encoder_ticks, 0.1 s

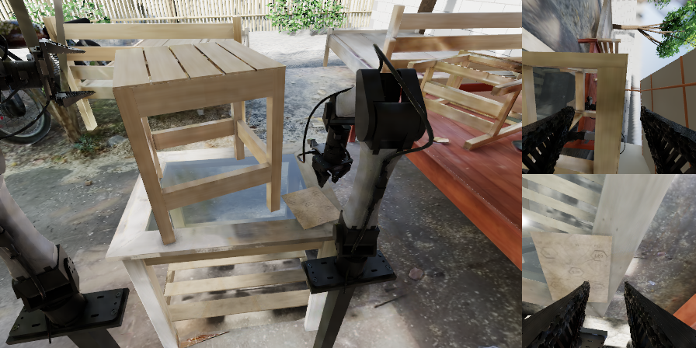R joints -10 90 59 -56 -1 -25, 270 -352 65, 5 2 -100, 25 -97 0, 48. L joints 19 89 91 -37 76 -57, 383 270 393, 50 -85 -14, 8 -11 99, 93. Camera -345 -37 581, 79 -14 -59, -17 -99 0
1935,3077,2720,1412,2033,1768,48,2267,3056,3085,1631,2913,1395,93

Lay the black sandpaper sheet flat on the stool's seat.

1921,3069,2688,1398,2045,1782,47,2267,3056,3085,1631,2913,1395,94
